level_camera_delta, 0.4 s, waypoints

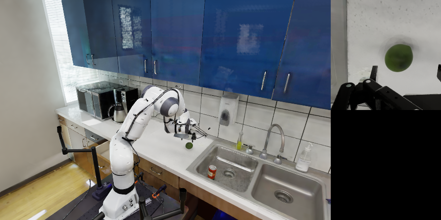R 182 791 1289, 17 93 34, -91 2 41, 88. Camera 1080, 0 37 93, 100 0 0

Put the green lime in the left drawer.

R524582539499499500501
